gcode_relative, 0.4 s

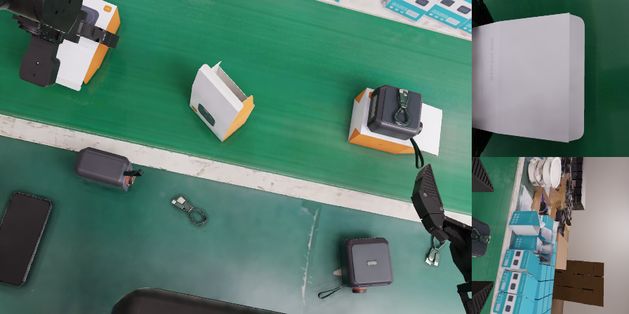R 376 -354 255, 94 23 -26, 25 -97 3, 108. L 546 289 15, 37 -6 -93, 15 99 0, 98. Camera 159 35 845, 23 -10 -97, 19 -97 15

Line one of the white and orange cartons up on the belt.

T2 G91 G1 X0.4 Y-0.1 Z12.8 A0.0 B0.0 C0.0 S93.7
